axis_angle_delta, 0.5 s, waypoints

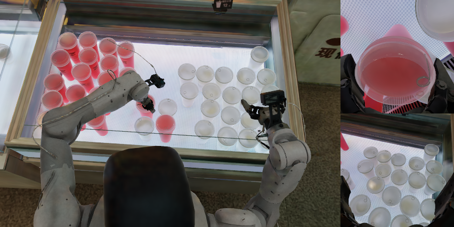R 458 -348 450, 94 24 -25, 25 -97 2, 126. L 530 83 162, 14 -12 -98, -70 -71 -1, 101. Camera -5 -48 1331, 39 1 -92, 6 -100 1

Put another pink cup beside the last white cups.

left position: -0.1 0.0 0.6; rotation: 0.02 0.96 -0.27 1.0; gripper: 11.3
